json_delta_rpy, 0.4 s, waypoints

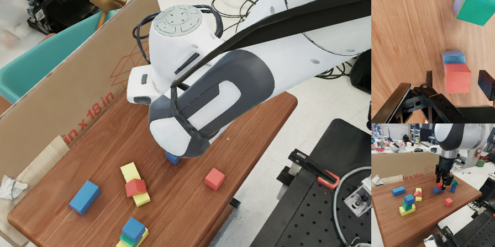R 566 0 51, 0 0 -100, -98 18 0, 64. Camera 291 331 836, 32 -40 -86, -78 -62 0

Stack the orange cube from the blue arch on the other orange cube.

{"arm": {"position": {"x": -1.2, "y": 1.0, "z": 0.2}, "rotation": {"roll": 0.2, "pitch": -0.2, "yaw": -0.1}, "grip": 0.11}}
